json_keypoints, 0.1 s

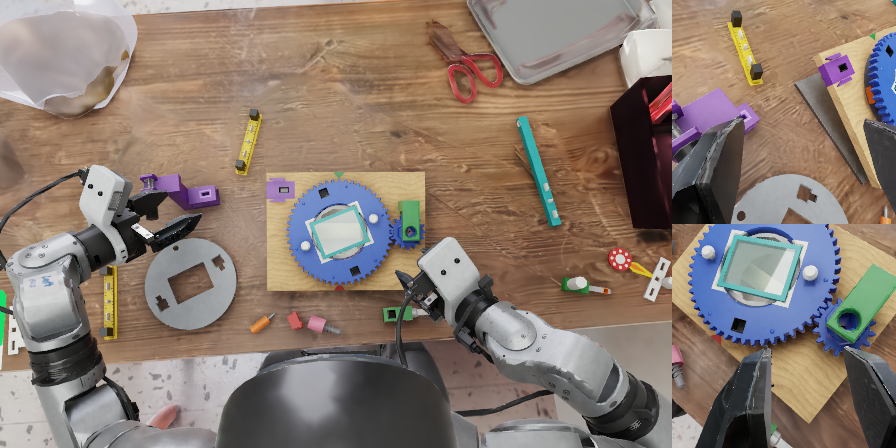R 198 -98 126, 60 47 -65, 61 -79 -1, 39. L 292 211 134, 55 -65 -53, -57 -75 33, 67. Camera 106 9 737, 24 -1 -97, -5 -100 0
{"right": {"points": [126.0, -154.2, 203.6, 180.6, -74.9, 126.2, 216.2, -121.4, 125.8]}, "left": {"points": [225.7, 289.1, 197.4, 266.9, 178.8, 148.1, 316.2, 244.1, 119.4]}}

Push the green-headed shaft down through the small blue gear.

{"right": {"points": [133.0, -163.7, 206.5, 174.1, -79.3, 126.4, 217.3, -118.2, 128.6]}, "left": {"points": [225.6, 289.0, 197.5, 266.6, 178.4, 148.2, 316.5, 244.7, 119.2]}}
